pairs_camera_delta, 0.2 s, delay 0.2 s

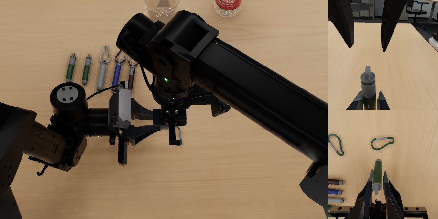R 4 1 770, -8 35 93, 2 94 -35, 19. L -5 25 833, 100 0 4, 2 94 -35, 12. Camera 864, -5 -35 -94

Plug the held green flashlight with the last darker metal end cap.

R: position x=+19 y=+4 z=+13 rotation rx=-0.2 ry=+0.7 rz=-0.2 grip=+1 | L: position x=+0 y=+0 z=+0 rotation rx=+0.1 ry=+0.0 rz=+0.1 grip=-12
